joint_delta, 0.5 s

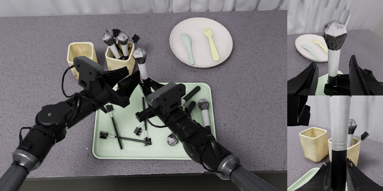R joints 36 93 -61 3 -18 0, 407 0 173, 81 56 -17, 57 -82 -3, 17. L joints -20 85 -68 -91 27 77, 396 43 237, 67 -71 -20, -64 -69 33, 45. Camera 8 -2 857, 47 1 -88, 1 -100 -1

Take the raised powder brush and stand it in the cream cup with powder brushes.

R500500500500500501483 L478558437490480503501
